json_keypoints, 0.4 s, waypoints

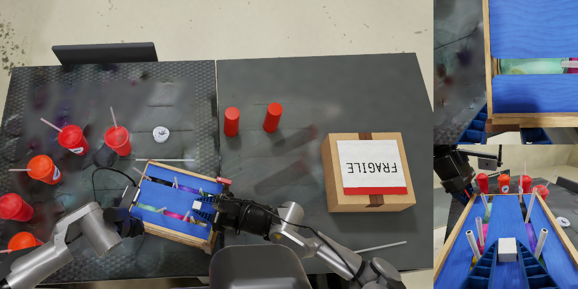R 334 86 189, 30 89 -36, 95 -32 0, 28. L 295 292 144, 25 -8 -97, -32 -95 0, 33. Camera 67 30 1308, 38 -1 -92, -3 -100 -1
{"right": {"points": [297.6, -20.0, 232.2, 310.8, 93.9, 189.5, 356.3, 78.5, 189.5]}, "left": {"points": [265.3, 301.7, 259.8, 286.7, 267.2, 143.8, 303.4, 317.3, 144.0]}}

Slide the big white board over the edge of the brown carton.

{"right": {"points": [297.7, -19.5, 232.1, 300.4, 98.2, 189.9, 367.1, 75.7, 190.0]}, "left": {"points": [265.2, 300.6, 260.0, 284.0, 258.2, 144.0, 306.0, 324.3, 144.3]}}
